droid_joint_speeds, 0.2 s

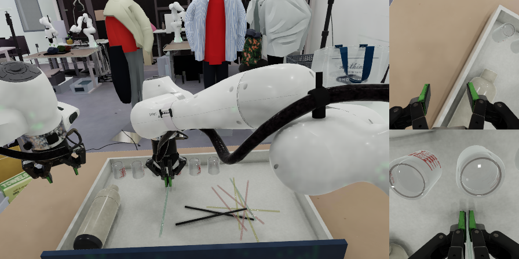R joints 33 51 12 -59 -7 106 44, 581 79 31, -7 0 -100, 0 -100 0, 3. L joints -50 -29 34 -147 47 131 -76, 469 341 158, 37 20 -91, 49 -87 0, 55. Camera -97 -48 556, 89 4 -45, 1 -100 -7

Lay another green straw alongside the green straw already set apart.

[-0.01, -0.03, 0.00, -0.08, 0.01, 0.07, 0.00, 0.83, 0.00, 0.00, 0.00, 0.00, 0.00, 0.00, 0.00, 0.33]
